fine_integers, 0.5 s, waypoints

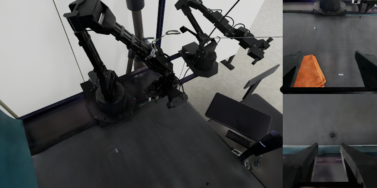R -189 -379 48, 0 -12 -99, 100 -1 0, 27. L 0 182 275, 0 -98 -20, -100 0 2, 66. Camera 122 -2 712, -30 -52 -80, -86 50 0
-18928,-37884,4816,21691,21513,-1321,2678,26,18202,27453,13663,-13382,10910,6600

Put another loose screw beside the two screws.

-18369,-38203,1424,21677,21509,-1310,2700,26,18203,27453,13645,-13381,10925,6600
